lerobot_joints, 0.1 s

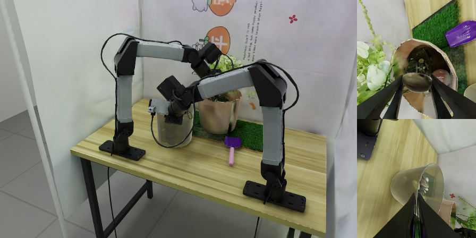R joints 87 99 73 -23 30 -39, 106 136 154, 53 55 -65, 68 18 71, 7. L joints -46 95 84 -39 -8 62, 331 3 205, 54 -37 -75, -77 13 -62, 52. Camera -784 -325 676, 80 38 -47, 43 -90 0
{"right_j1.pos": 87.2, "right_j2.pos": 99.0, "right_j3.pos": 73.2, "right_j4.pos": -23.1, "right_j5.pos": 30.3, "right_j6.pos": -39.1, "right_grip.pos": 7, "left_j1.pos": -46.0, "left_j2.pos": 94.8, "left_j3.pos": 84.2, "left_j4.pos": -38.7, "left_j5.pos": -7.5, "left_j6.pos": 62.3, "left_grip.pos": 53}

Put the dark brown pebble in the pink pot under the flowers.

{"right_j1.pos": 87.2, "right_j2.pos": 99.0, "right_j3.pos": 73.2, "right_j4.pos": -23.1, "right_j5.pos": 30.3, "right_j6.pos": -39.1, "right_grip.pos": 1, "left_j1.pos": -47.0, "left_j2.pos": 91.9, "left_j3.pos": 80.9, "left_j4.pos": -35.0, "left_j5.pos": -9.3, "left_j6.pos": 62.8, "left_grip.pos": 48}
